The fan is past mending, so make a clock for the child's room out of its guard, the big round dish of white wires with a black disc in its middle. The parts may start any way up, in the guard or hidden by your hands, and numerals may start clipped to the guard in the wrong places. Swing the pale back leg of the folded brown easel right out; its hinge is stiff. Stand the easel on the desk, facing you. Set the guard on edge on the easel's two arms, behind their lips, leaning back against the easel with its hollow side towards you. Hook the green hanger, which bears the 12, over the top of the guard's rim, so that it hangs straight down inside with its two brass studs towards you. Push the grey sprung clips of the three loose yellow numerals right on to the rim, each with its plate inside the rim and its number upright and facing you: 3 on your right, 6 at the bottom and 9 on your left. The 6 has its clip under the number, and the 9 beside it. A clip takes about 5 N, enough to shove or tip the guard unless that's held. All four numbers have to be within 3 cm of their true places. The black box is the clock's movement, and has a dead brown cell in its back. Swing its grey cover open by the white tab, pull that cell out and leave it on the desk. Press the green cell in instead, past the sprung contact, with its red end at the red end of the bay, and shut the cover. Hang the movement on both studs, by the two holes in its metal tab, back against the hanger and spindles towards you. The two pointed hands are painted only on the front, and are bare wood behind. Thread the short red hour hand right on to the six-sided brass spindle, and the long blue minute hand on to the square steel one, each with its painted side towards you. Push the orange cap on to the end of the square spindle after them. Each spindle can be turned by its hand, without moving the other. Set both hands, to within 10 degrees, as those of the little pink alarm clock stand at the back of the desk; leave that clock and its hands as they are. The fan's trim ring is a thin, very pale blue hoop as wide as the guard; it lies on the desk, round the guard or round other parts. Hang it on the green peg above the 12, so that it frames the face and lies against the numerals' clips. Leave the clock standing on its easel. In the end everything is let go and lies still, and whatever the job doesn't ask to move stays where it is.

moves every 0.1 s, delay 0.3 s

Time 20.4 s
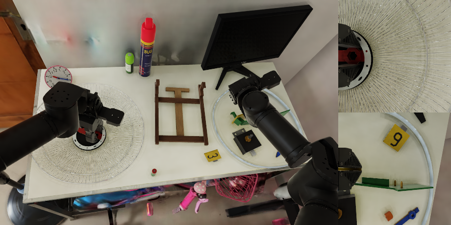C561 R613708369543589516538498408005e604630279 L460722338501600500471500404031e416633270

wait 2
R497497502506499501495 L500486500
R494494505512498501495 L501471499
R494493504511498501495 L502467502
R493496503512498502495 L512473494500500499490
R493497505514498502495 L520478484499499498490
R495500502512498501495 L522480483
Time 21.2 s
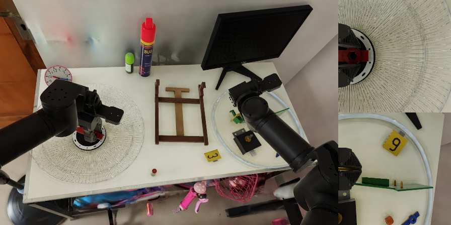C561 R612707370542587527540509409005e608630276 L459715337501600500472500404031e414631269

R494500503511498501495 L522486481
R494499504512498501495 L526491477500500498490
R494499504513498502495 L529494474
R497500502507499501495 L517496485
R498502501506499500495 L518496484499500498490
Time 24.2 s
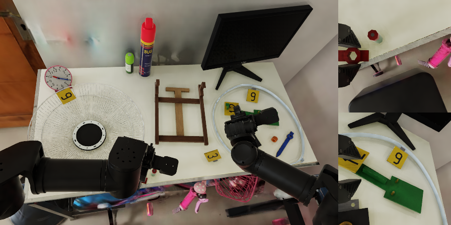C561 R607713367535570563543547423039e618635262 L503722299502600497478498403031e430641271

R497493484 L500499500500500500514
R496490487 L500499500501500500511
R495489491e504500493 L501499501501500500509
R496491493e503501494 L501500500
R497494494
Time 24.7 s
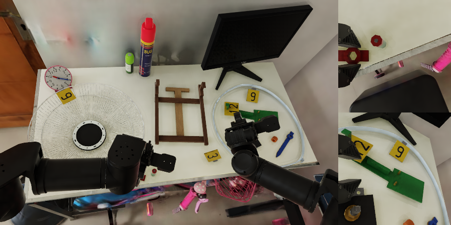C561 R606712360535570562543547423039e621634259 L502724301502600498478498403038e430642271

R498494495
R498494496
R498494496
R499495496
R499496497
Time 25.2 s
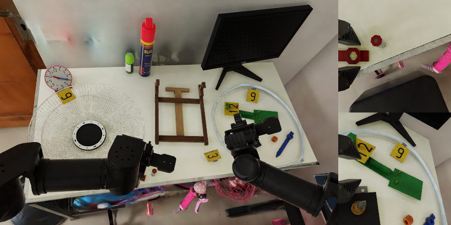C561 R604708357535570562543547423039e622633257 L502724301502600498478498403040e430642271

R500497498
hold
hold
hold
hold
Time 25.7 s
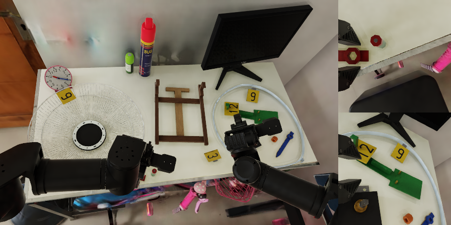C561 R603707356535570562543547423039e623633257 L502724301502600498478498403040e430642271

R498497510497496496540 L499485501
R495493519495492493540 L498470502
R495490522496492494536 L499468503500499500500
R497493519496493495518 L490472505498496499493
R497495518496492495507 L480473505497493498493
R497495518496492495500 L476472508497491498495
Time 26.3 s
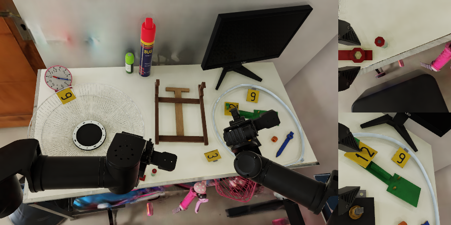C561 R602705361535571561553539425076e622632259 L502716301501600498478498402040e428638272

R498496516496491494500 L477475507496490498500
R498497514495490494500 L475477509496488497500
R499497512496491495500 L475479509497488497500
R499497511496491495500 L475478509497488497500
R499499509495490495500 L475476510497488496500
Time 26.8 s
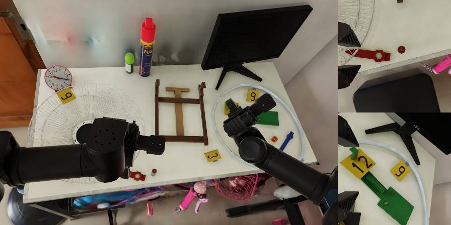C561 R601704368532573560568526432083e621630262 L490704304505599491494491401034e420632271

R499498508496492496500 L478479511497489497500
R499498507495490495500 L480479514499486496500
R498499506493487493500 L480478517500483495500
R500498505496492496500 L487485512500489497500
R499497505496492496500 L490489513501489497500
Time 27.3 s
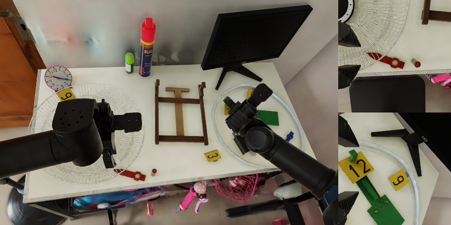C561 R600704372528576559581514443083e620628264 L478694309513598488516486402034e411629268

R497500503494488494500 L486486518503485497500
R497499505494487494500 L477487523504482497500
R497501504493487494500 L474491523505483497500
R498500503495492496500 L481495515503488498500
R498501503496493496500e495504505 L477491518505488498500e485484493
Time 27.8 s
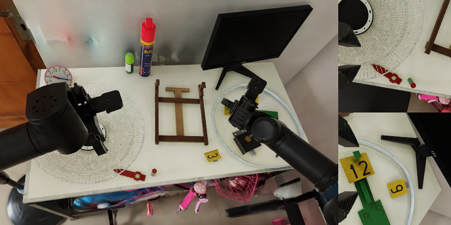C561 R599704373525579555592500460083e619626266 L470687318521598496539488409034e406627266

R498505503495491495500e493505507 L471493521505486498500
R497506502495492496500 L474496518504488498500
R498506503495492496500 L474498516503489497500
R498506504494491496500 L471501514502488496500
R499507503494491495500 L468503515502488496500
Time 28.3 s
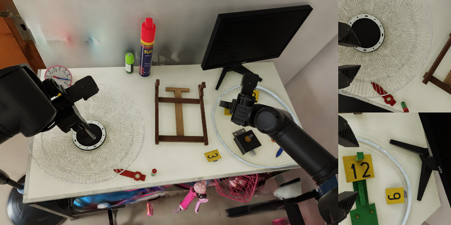C561 R599706373524583551596488475083e617625269 L458686327523597508558493419034e399623262

R499503503497495497500 L470504514501489495500
R498501502 L468506513501489495500e486499487
L466507513501489495500e486497487
L476503510501493498500
L479506508501493496500
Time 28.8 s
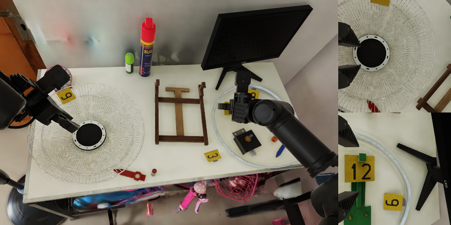C561 R599708374523585548597481487083e614625272 L443688334528595515572490431034e394626256

L475510510501492493500
L464513512501489493500
L480507508500493496500
L481508507500493495500e495498494
L476510510501492492500e494500493
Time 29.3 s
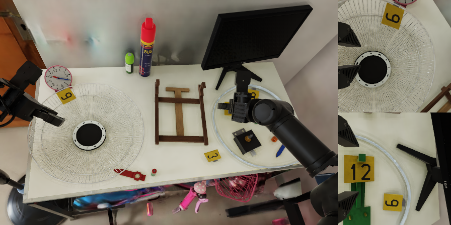C561 R598708375523585548597481487083e614625273 L429692340533592522581485443034e389627252

L464514511501489493500
L469515511501490492500
L473514511501490491500
L473513509501491492500
L483508506501494495500
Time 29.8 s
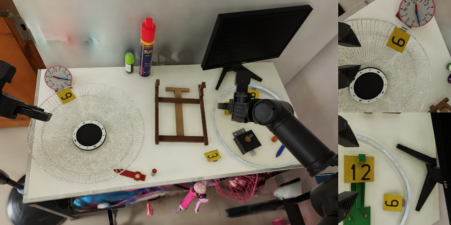C561 R598708375523585548597481487083e614625273 L417697345540587528585475454034e387629249

L487508505500495496500
L490506506501496495500
L488507504501496495500
L490506504501496496500
L493504504500497497500
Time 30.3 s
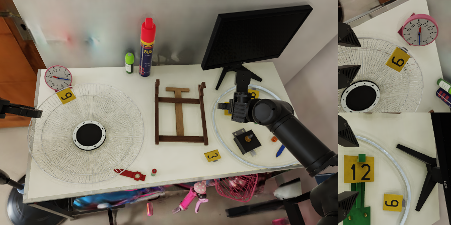C561 R598708375523585548597481487083e614625273 L408702349545582534587467464034e388631249

L495503503500498497500
L495502503501498498500
L494503503501498498500
L494503502501498498500
L495502502
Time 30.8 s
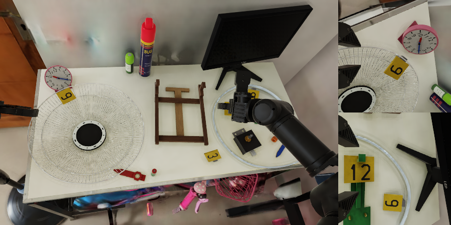C561 R598708375523585548597481487083e614625273 L404704350548580537587463467034e389633250

L498501501
hold
hold
hold
R502508504 L505507504500499499500
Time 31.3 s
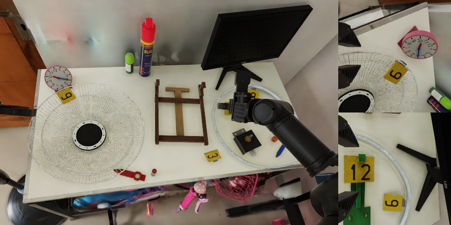C561 R598708375523585548597481487083e613626273 L402705351548579538587462469034e390634250

R504515508501499501500 L508514507
R504516507 L509516506
R505514505 L506513504
R503511505 L504511503
R503510504 L504509503
R502508502 L503507502
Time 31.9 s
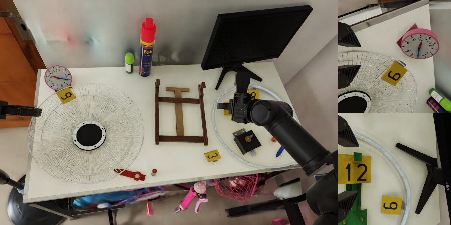C561 R600713378521585549598482488083e612627274 L405710354549578539587461469034e393636253

R501507502 L503506502
R502506503 L503506502
R502507503 L503506502
R502507502 L503507502
R501505501 L502505501
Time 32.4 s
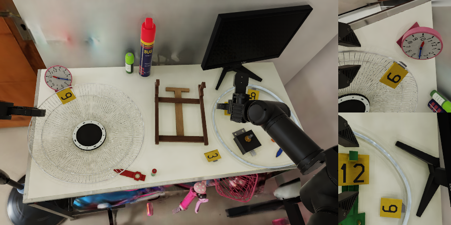C561 R600717380521585549598482488083e609629276 L407714355548578539587461470034e396637255

R501503500500500500460 L501503500499500499465
R500501500500500500460 L499501499499500499465
R501501500500500500460 L499499501500500500476
R500501500500500500460 L499498501501500501494
R500501500500500500460
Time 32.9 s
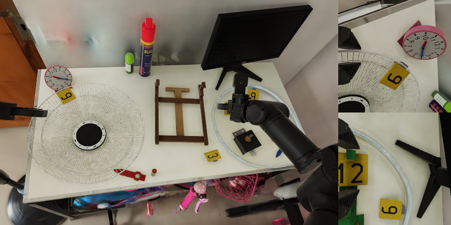C561 R601718380521585549598482488062e608629276 L408716356549578538587460470005e398638256

R500501499500500500460
hold
hold
hold
hold
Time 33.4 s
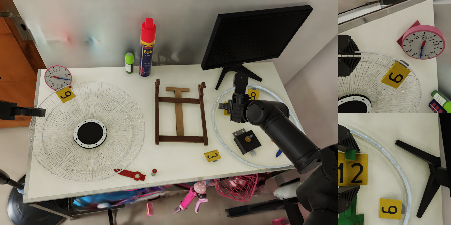C561 R601718381521584549598482488063e610628275 L408715356549578538587461469003e395639252

hold
R503498494500495500490 L500499489500493500498
R506494489500489500490 L500499477500486500498
R510495485499486500490 L501498469500485499498
R511496485500486500490 L505501466499485498498
R511496485501485500490 L507500467500485499498
R511497484501485499490 L509499469501485500498
R509502487500489499490 L510500468501485499498
R506506491500491500490 L511500468500485499498
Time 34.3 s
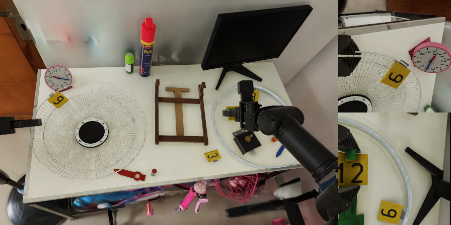C561 R603717374508585552598483513063e617625268 L408715343535579551592461497003e383644231

R503503496500495500490 L513500467500485499498e493500456
R503501497 L514500467500485500498e494497459
R501501498500500500522 L515500465500485499498
R501501499500500500522 L515500465500485499498
R501501499500500500519 L516501465500484499498
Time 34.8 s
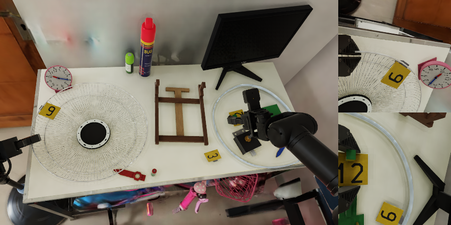C561 R606718370501585553595482526063e622623263 L411715327518579559589461524003e377644209

R500499501500500500509 L518500465500484499498
L518500465500485499498
L518500466500485499498
R500484497 L518501469500486498498e515525477
R499470493 L517501472500487498498e518528478
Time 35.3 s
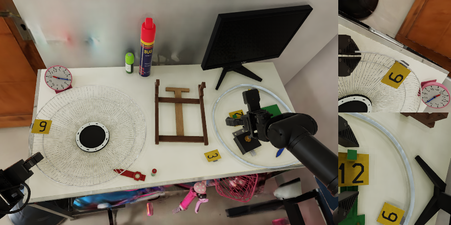C561 R606719369501585553595482526083e623622262 L416715310499578562578462550003e376642195

R499465496 L513501478500490498498
R489469496500501501460 L513501480500490498498
R479472495499502501460 L514500478500488499498
R476474497499501501468 L514500479500489499498
R472482498499502501486 L513501483500491498498
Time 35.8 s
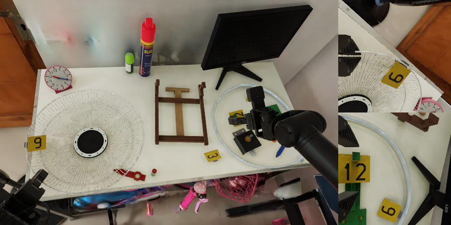C561 R605709365502586552595483525077e625619260 L421715297485578560565462566003e383652186

R466487499498502502500 L511501484501492499498
R460490499497501503500 L511501484501492499498
R474492501e492509510 L509501489500494498498e520514488
R474493501498502501500e491510511 L508501491500495499498e520513488
R470496497497503501500 L507500490500494500498
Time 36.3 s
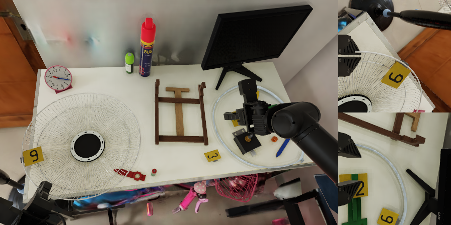C561 R590701363502588548597486522044e623618263 L426715287475578557552461576003e393662180

R460494498497502502500 L509501488500493499498
R475494500 L506501492500496499498
R474496501498501502500 L503501497
R470497499497503502500 Le510503492
R460497499497502502500 Le512504491
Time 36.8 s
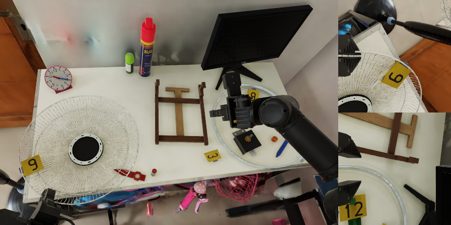C561 R576698362501590544597489519044e617621270 L429715282470578554544461581003e402668175

R474497501
R475499500499502502500e487510509 L500500500500499500532
R471501499498503502500e483513511 L500500500500499500532
R460504497496502503500 L501500501500500499526
R474503499498502501500 L501500501500500499510
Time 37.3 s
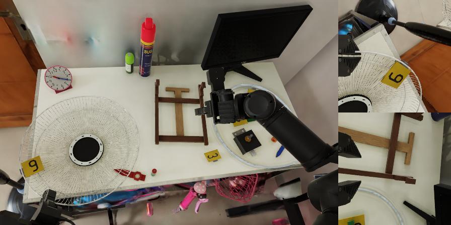C561 R563697362502591540598491515044e610624276 L429715282470578554544461581007e405669172

R475503500498502501500 Le509502493
R470505498497503502500 L500499502e511503492
R461507497497503502500
R475505499
R475506498497501501500
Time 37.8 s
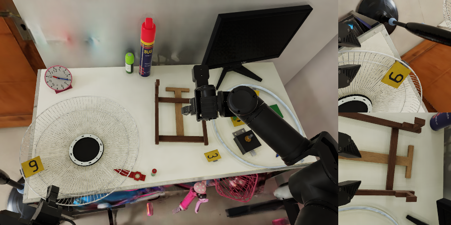C561 R547700361500594535599495512044e602629281 L430716282470579554544461581033e407669171

R471506498497503501500
R462507498497503502500 Le509502493
R475505498498501502500 Le511502492
R477505498498502501500 L502493494
R473505499497503501500 L504487491
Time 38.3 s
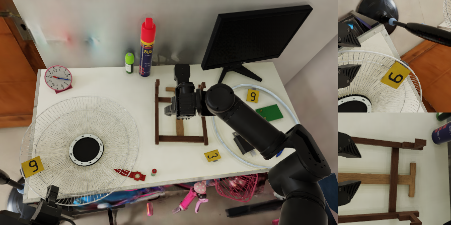C561 R531703360500595531600498508044e591632286 L430715282470579554544461581033e408670170

R469506497497501502500 L506487491
R477504500498502501500 L506490493e509498489
R486502500 L504494495e512499489
R492500500 L502493494
L503491494
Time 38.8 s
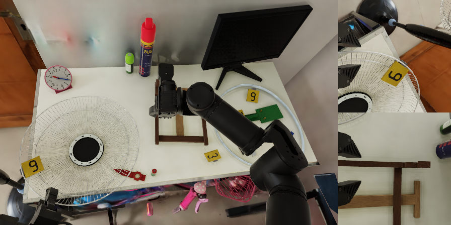C561 R519706359498596527600500504044e582634289 L431711279470579554544461581033e411669166

L504492494
L504494495e511499490
L504495495e513499489
L502495496
L502495497
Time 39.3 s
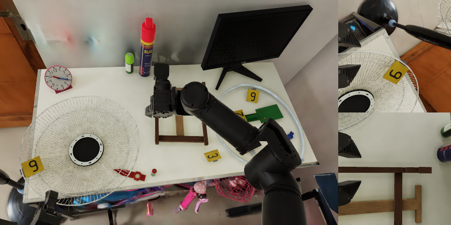C561 R517706359498596527600500504044e579635290 L433707276470579554544461581033e414669163

L502495496
Re503494502 L502497497e511498491
Re503494502 L502500498e511499492
R503499501
hold
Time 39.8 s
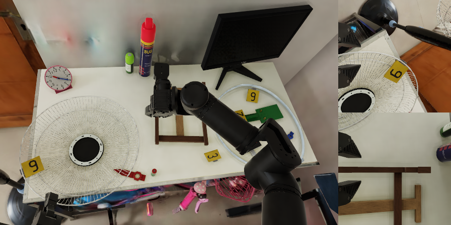C561 R517706359498596526600501504044e579634290 L434705275470579554544461581033e418668160

hold
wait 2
R500512503
R500521506
R501522503
R500518502
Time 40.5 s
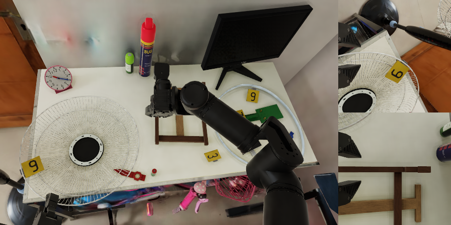C561 R517707360498596527600501504044e579633290 L434705274470579554544461581033e420668158

R500516503
R501514502
R501512501
R500508500
R500507500
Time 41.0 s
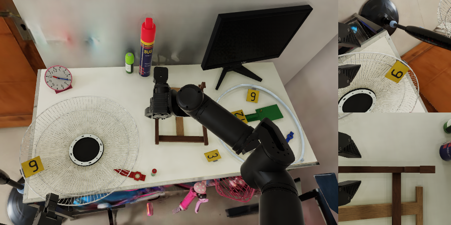C561 R517715362498596527600501504044e576635290 L434705274470579554544461581033e420668158

R500507501
R500508501
R500508500
R500508500
R500506500500500499460
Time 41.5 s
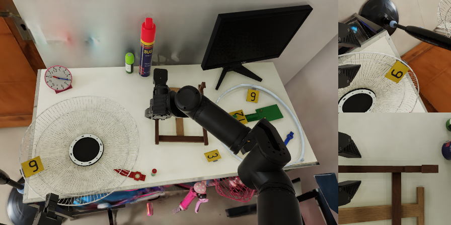C561 R517718363498596527600501504044e575636291 L434705274470579554544461581033e420668158

R500503499500500499460
R500502499500500500465
R500502499500500500484
R500502499500500500486
R500502499500500500486
